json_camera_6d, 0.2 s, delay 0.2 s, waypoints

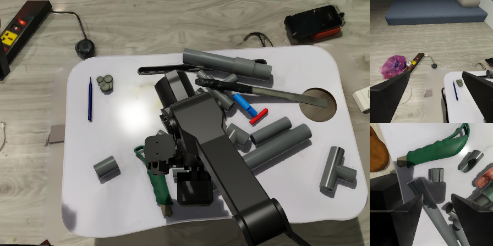R 16 81 780, -1 36 93, -3 -93 36, 46. L -348 -127 620, 0 -54 84, 100 -2 -1, 86. Camera 840, 0 -34 -94
{"right": {"position": [0.016, 0.081, 0.780], "rotation": [-0.999, 0.025, -0.020, -0.030, -0.931, 0.364], "gripper": 0.046}, "left": {"position": [-0.348, -0.127, 0.620], "rotation": [-0.019, -0.844, -0.536, 1.000, -0.017, -0.009], "gripper": 0.086}}

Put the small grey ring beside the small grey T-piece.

{"right": {"position": [-0.014, 0.083, 0.788], "rotation": [-0.999, 0.049, -0.010, -0.049, -0.929, 0.366], "gripper": 0.046}, "left": {"position": [-0.348, -0.127, 0.620], "rotation": [-0.019, -0.844, -0.536, 1.000, -0.017, -0.009], "gripper": 0.086}}
